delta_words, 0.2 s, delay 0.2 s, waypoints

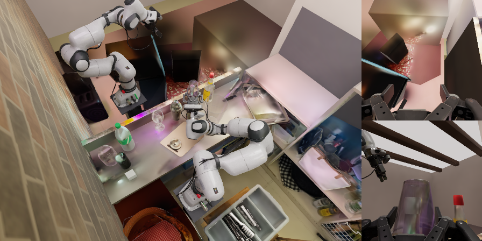R 87 1101 923, 3 -38 93, 100 -1 -4, 75. L -163 952 1317, 39 87 31, 59 2 -81, 90. Camera 1368, 0 86 52, 100 0 0

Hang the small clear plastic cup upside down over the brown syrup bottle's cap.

R left 5 down 16 near 2 tipaway 3 ccw 1 tipleft 1 close 1
